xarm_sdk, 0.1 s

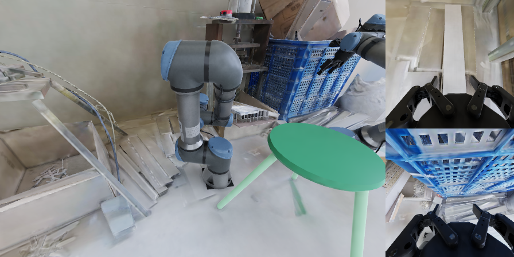R 343 -441 427, 46 7 -88, 19 -98 2, 87. L 393 382 65, 44 11 -89, 24 -97 0, 88. Camera -537 519 667, 83 -12 -54, -15 -99 0
right.set_servo_cartesian([343.5, -440.7, 426.7, 178.7, -27.9, 11.3])
right.set_gripper_position(846)
left.set_servo_cartesian([393.4, 382.1, 65.5, -179.9, -26.7, 13.6])
left.set_gripper_position(850)

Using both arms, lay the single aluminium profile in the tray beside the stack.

right.set_servo_cartesian([338.3, -426.5, 427.0, 178.9, -27.6, 12.8])
left.set_servo_cartesian([393.5, 381.6, 63.4, -179.9, -26.7, 13.7])
left.set_gripper_position(462)
